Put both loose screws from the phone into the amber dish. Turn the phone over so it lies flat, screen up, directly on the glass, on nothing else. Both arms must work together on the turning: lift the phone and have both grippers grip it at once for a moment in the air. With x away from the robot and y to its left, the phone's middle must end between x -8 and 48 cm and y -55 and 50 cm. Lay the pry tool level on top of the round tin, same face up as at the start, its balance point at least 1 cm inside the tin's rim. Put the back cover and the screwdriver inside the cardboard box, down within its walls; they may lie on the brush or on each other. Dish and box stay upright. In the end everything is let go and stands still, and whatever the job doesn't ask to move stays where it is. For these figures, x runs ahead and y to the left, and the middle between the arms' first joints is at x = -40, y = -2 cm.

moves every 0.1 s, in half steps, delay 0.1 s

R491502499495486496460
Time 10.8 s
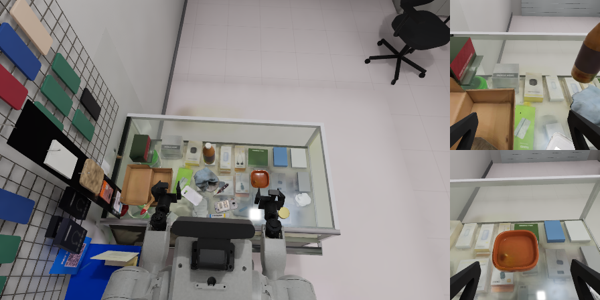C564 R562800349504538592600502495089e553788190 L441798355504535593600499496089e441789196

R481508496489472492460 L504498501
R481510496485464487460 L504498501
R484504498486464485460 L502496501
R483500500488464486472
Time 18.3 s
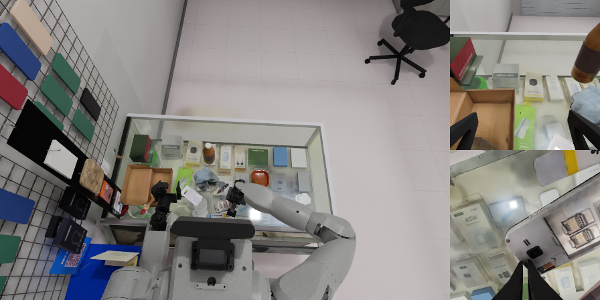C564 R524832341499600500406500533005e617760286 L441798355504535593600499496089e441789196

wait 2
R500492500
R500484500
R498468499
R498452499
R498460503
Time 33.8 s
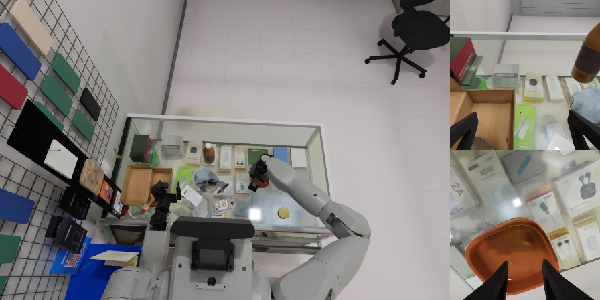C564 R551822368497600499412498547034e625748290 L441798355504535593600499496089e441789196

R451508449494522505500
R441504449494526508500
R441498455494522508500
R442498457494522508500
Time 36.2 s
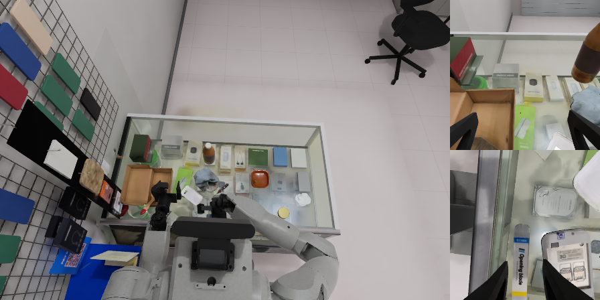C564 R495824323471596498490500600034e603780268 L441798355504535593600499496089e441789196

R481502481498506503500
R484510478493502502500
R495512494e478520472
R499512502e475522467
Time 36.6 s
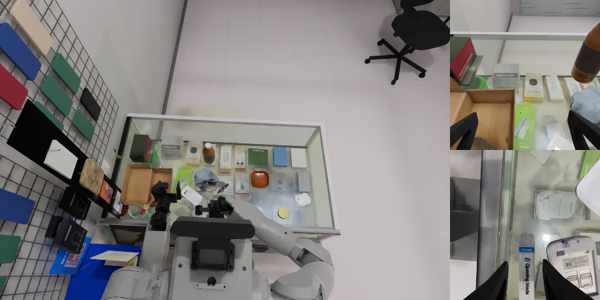C564 R492825321469595498493500600034e599784262 L441798355504535593600499496089e441789196

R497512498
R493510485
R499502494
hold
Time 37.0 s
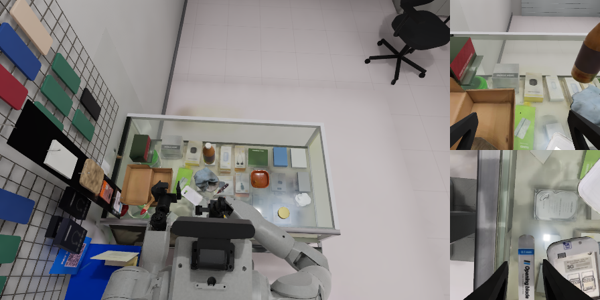C564 R492827320469595498494500600034e596786258 L441798355504535593600499496089e441789196

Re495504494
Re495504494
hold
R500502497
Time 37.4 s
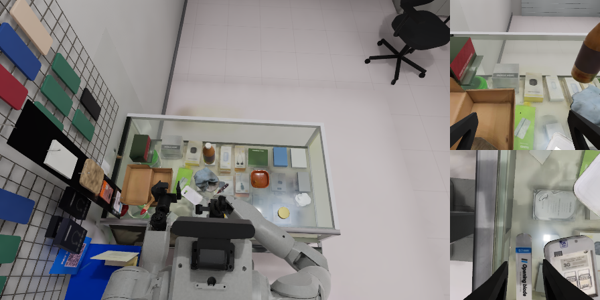C564 R492826321469595498494500600034e596787258 L441798355504535593600499496089e441789196

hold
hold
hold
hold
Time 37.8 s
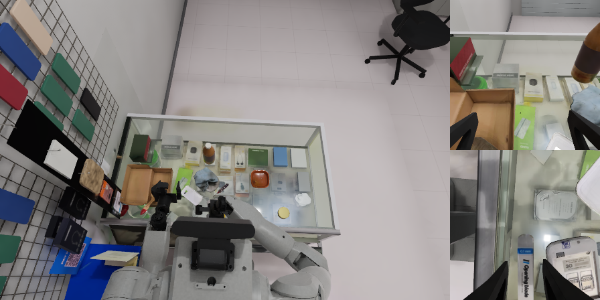C564 R492826321469595498494500600034e596787257 L441798355504535593600499496089e441789196

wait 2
R512510501502500501500
R522518501
R525522496500500503500e497510453
R525522493e492512450
R519520491
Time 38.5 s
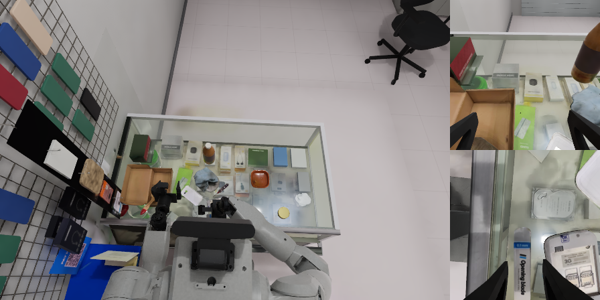C564 R498829323468595501495497600034e596788253 L441798355504535593600499496089e441789196

R506516485495500504500
R504506495
R504508501e479512475
R502512501e472514470
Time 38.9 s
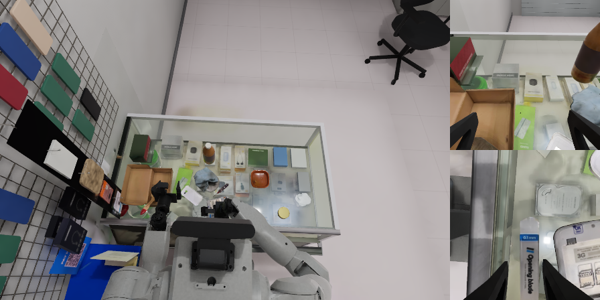C564 R498831321466594498494500600034e595789248 L441798355504535593600499496089e441789196

R496512495
R492512484
R498508496
R500506500e483508485
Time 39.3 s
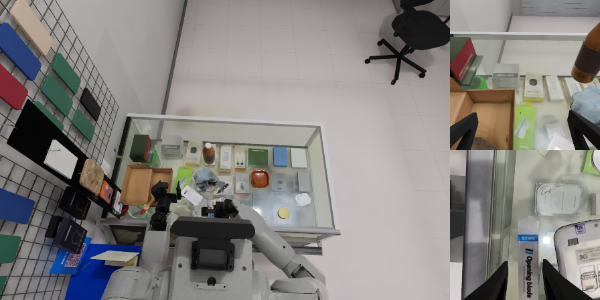C564 R498833320466594498494500600034e591791244 L441798355504535593600499496089e441789196

Re485508487
R497502498
R496502495
hold
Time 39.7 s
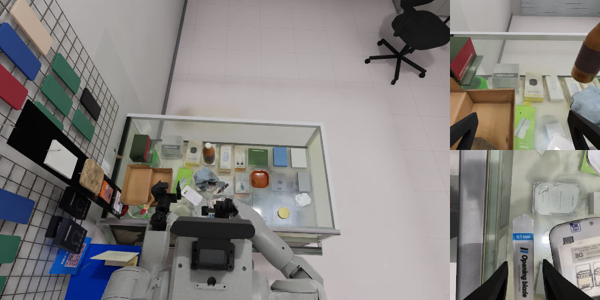C564 R498833322466594499495499600034e590791243 L441798355504535593600499496089e441789196

hold
R500500497500500500480
R500500497500500500480
R500500500500500500489
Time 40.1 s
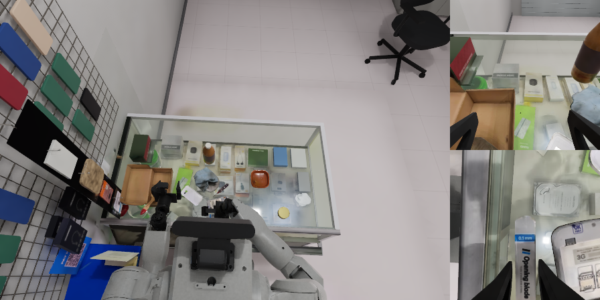C564 R498833321466594498494500600022e590791243 L441798355504535593600499496089e441789196

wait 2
R503500502501500498495
R502464501500500500505
R502428501
R499440504
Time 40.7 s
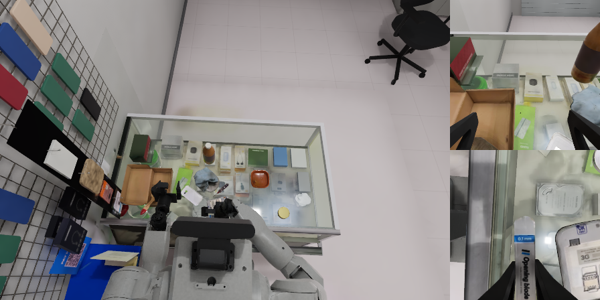C564 R498831319466594496494502600019e590791243 L441798355504535593600499496089e441789196

R502472514
R504498508
R504504501
hold
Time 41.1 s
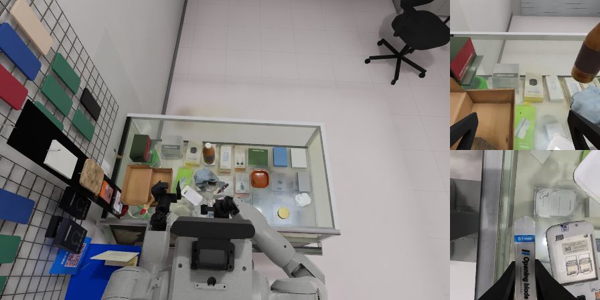C564 R497824321465594498494500600019e592790246 L441798355504535593600499496089e441789196

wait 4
R529494501501492498500
R559488501501484498500
R578488505500482497500
R583492509501484498500
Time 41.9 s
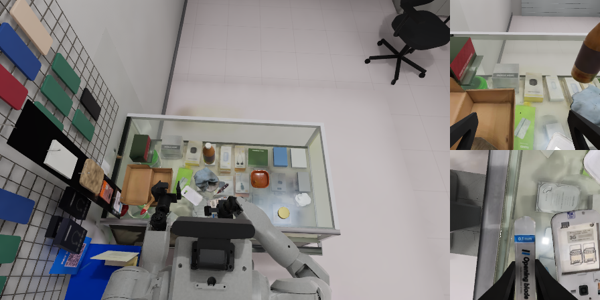C564 R504824321467594496487500599019e597788246 L441798355504535593600499496089e441789196

R576496504501482498500
R572498500500482500500
R575500503498482499500e572452510
R578500502500480497500e577446514
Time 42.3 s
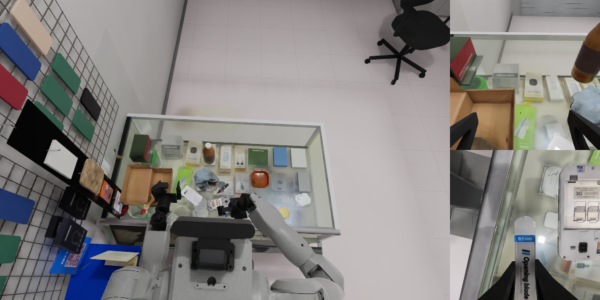C564 R519823322468594492475500597019e608782246 L441798355504535593600499496089e441789196

R581498507502480497500
R583494516504482498500
R577496507501482498500
R573500502498482499500e556448504
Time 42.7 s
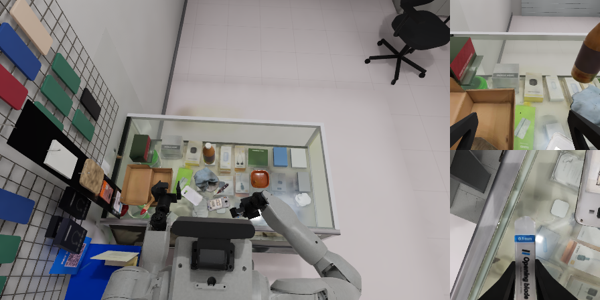C564 R533823322470595488462499592019e621773246 L441798355504535593600499496089e441789196

R575500503498484499500e558444505
R583498509501482498500
R581494515504482498500
R576496508501482498500
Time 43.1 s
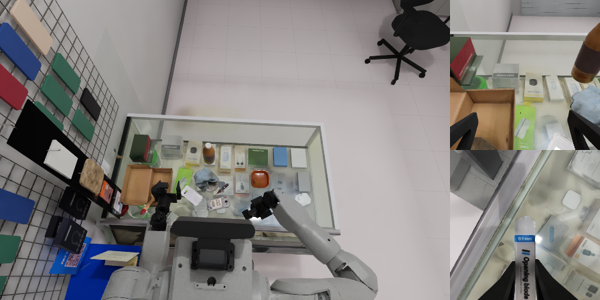C564 R550824322473595484448500586019e631763246 L441798355504535593600499496089e441789196

R575498506501482498500
R575498506501484498500
R577498507501484498500
R578500505498482499500
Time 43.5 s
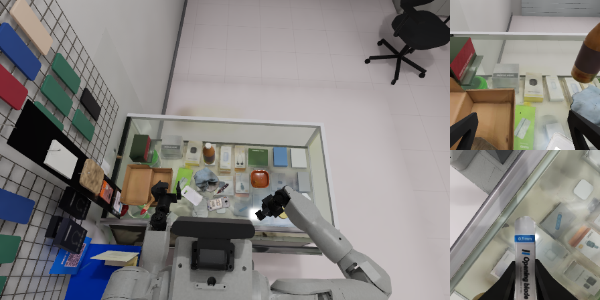C564 R564823323476595482438499578019e638755245 L441798355504535593600499496089e441789196

R575502503498482499500e532452501
R566504504500486500500e528458503
R555502506501488498500
R542502506501490498500
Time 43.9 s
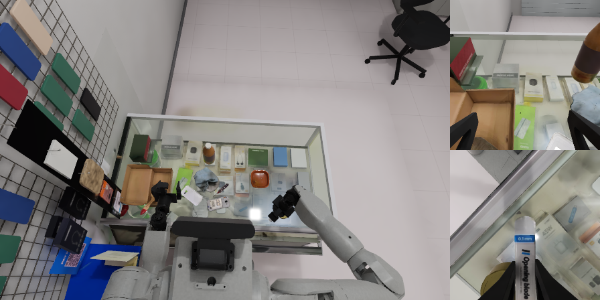C564 R576825323479595478430501572019e643748245 L441798355504535593600499496089e441789196

R531502508502492501500
R522502507502494501500
R519502504
R519502504500496500500
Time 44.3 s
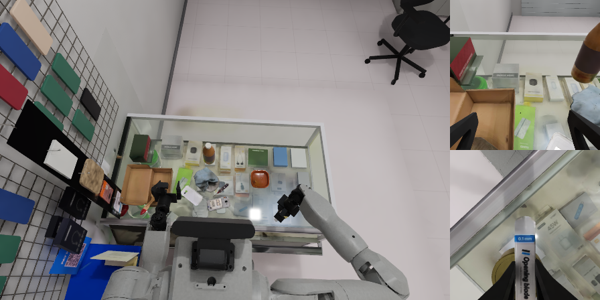C564 R582826323480595478427501568019e644745245 L441798355504535593600499496089e441789196

R512500504
R505504504
R500510503
R498508503
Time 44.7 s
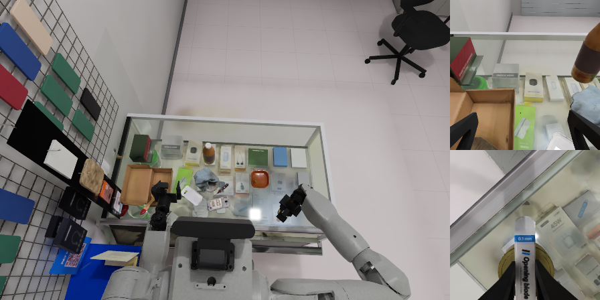C564 R584827324481595477426501567019e645745244 L441798355504535593600499496089e441789196

R499508502
R496506502
R495504504
R495504504
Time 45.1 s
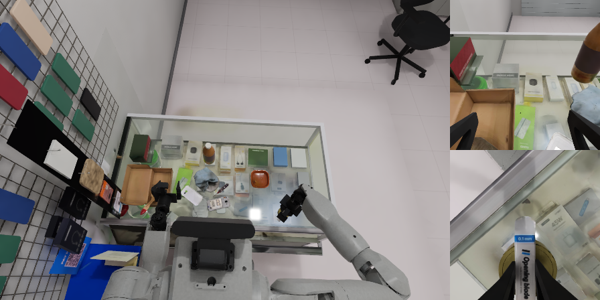C564 R585828324481596477426501567019e644745244 L441798355504535593600499496089e441789196

R496504502
R497504500
R497502500
R497502500
R497502500
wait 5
R500502500500500500540
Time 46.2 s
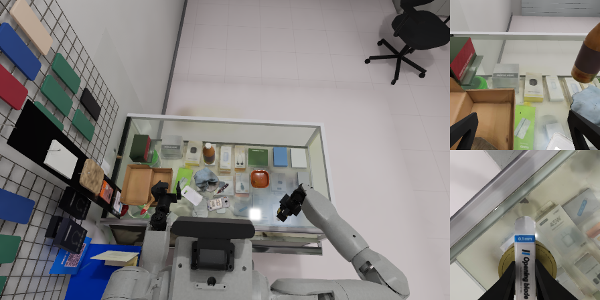C564 R584828325480596478426500567019e644745245 L441798355504535593600499496089e441789196

R500502500500500500540
R502500497498500499540
R504500495498500499527
R504500495498500499515
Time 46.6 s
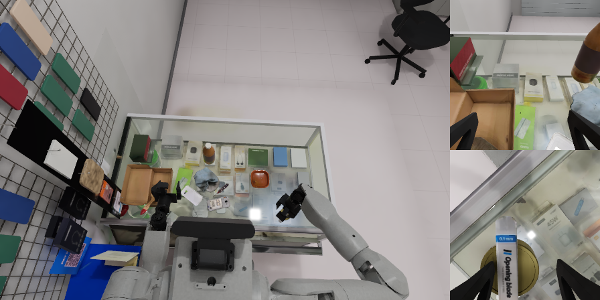C564 R583828325479596479426499567066e644746245 L441798355504535593600499496089e441789196

R504502495498500499506
R504502495
R504502495
hold
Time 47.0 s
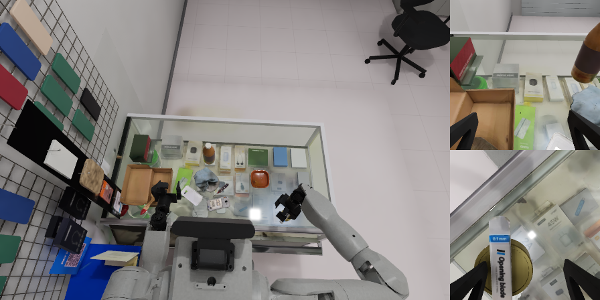C564 R584828325480596479426499567075e644745245 L441798355504535593600499496089e441789196

R487474501502494501500 L505488494507500500500
R473448503504488501500 L509476487513500499500
R463428510506486502500 L511470481516500499500
R473444517506492502500 L509484484508500499500
R462462524510488503500 L509480484510498500500
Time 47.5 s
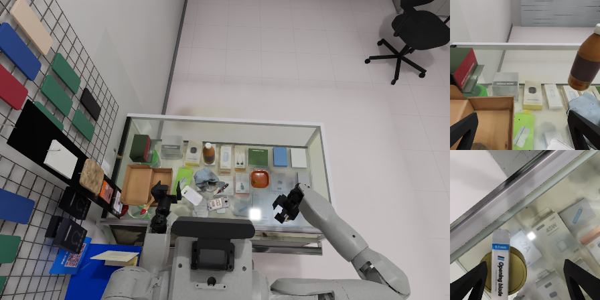C564 R578820324482596478421499561075e644745246 L443794353505527596600499495089e441787192

R443474523513478502500 L507470483514498501500e489486475
R433476523513476502500 L511468481517498500500e486486472
R413480523512476507500 L511472478516500499500
R420486528514474505500e473532540 L508468479517500500500
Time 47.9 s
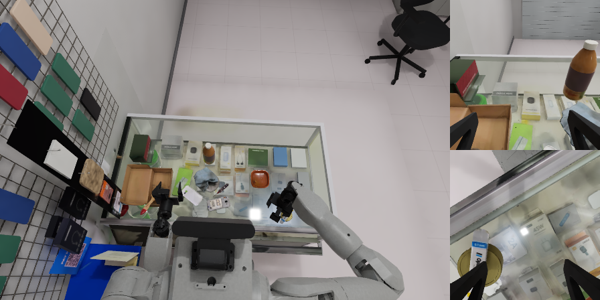C564 R571818325485597481414497551075e642748249 L444789351503518598600499497089e441785188

R428486527514476505500e478522541 L507468480514500501500
R430482531515476503500 L507470480514500501500
R428480534516474505500 L505468479517498500500
R427484528514476505500 L504470481516498499500
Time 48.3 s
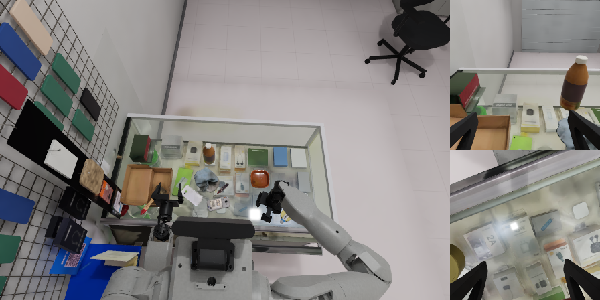C564 R557818330487598486406493533075e636755256 L445781347503505600600500497089e440783184

R423486521511476505500 L504472481516500499500e487486481
R422486525513474502500e469520549 L503466480517500500500e484486481
R428486527512476504500e473510550 L504470481514500501500
R428478534515476506500 L503470480514498501500
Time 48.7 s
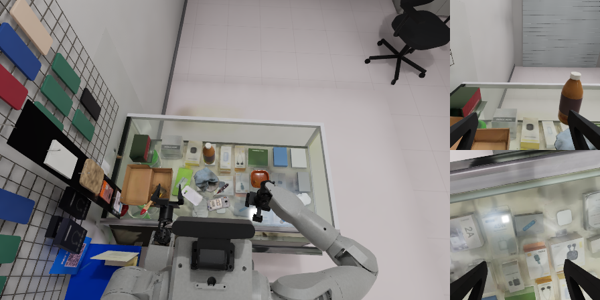C564 R545820330489599488402491517075e630760261 L446776344503495600600500497089e440781181

R428478537516476505500 L503466480517498500500
R431484526513478502500 L501468481516500499500
R421488519511474505500e468506554 L501470481516500499500
R422486525514472505500e471498560 L503468480517500500500
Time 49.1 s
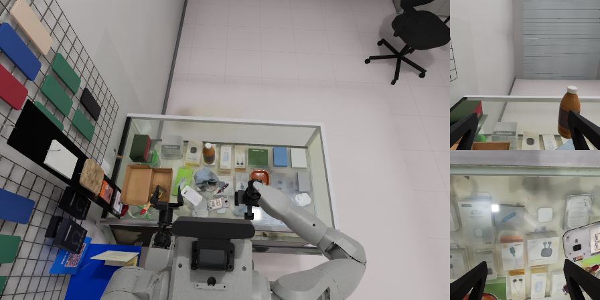C564 R532818333488599494401488500075e623764269 L447770340502484599600500498089e439779178

R436480533515476503500 L501470481514498501500
R436474540516478502500 L501470481516498499500
R423482528514474505500e462500559 L500464480518498499500e487492491
R426488520511476505500e469492559 L501468481516500499500e486492492
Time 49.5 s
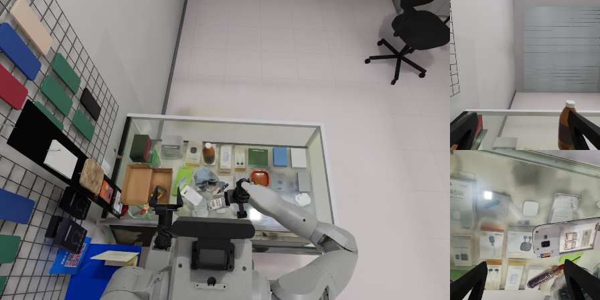C564 R520818336488599500402488482075e617765277 L447763337501472596600500499089e439777176

R428482527512476504500 L504468481516500502500
R430476541516476502500 L503466480518500503500
R430482528513478502500e465488558 L500470483514500501500
R424486516511476505500e466480564 L500470483516500499500
